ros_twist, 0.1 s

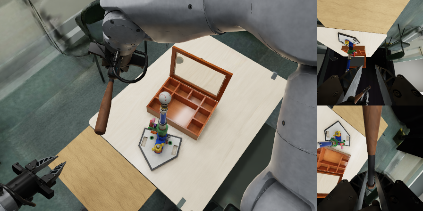R 496 -95 391, 32 17 -93, 53 78 33, 14. L 382 160 246, 41 -76 -50, 88 48 -1, 31. Camera 91 -19 902, 41 -23 -88, -48 -88 0

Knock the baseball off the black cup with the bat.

right_twist: {linear: {x: 0.052, y: 0.002, z: -0.013}, angular: {x: 0.05, y: -0.05, z: -0.30}}
right_gripper: {position: 0.000}
left_twist: {linear: {x: 0.000, y: 0.000, z: 0.000}, angular: {x: 0.00, y: 0.00, z: 0.00}}
left_gripper: {position: 0.032}
